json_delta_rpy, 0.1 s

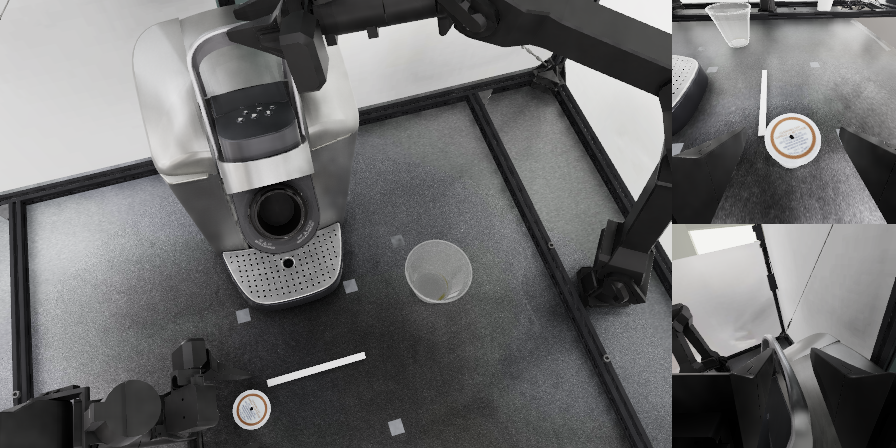R 279 -15 408, 28 93 -25, 92 -33 -21, 34. L -30 101 51, -7 -84 -54, -100 8 0, 86. Camera -145 11 813, 41 -12 -90, -28 -96 0

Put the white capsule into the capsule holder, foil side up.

{"right": {"grip": 0.40}, "left": {"position": {"x": -0.2, "y": -0.2, "z": -1.1}}}
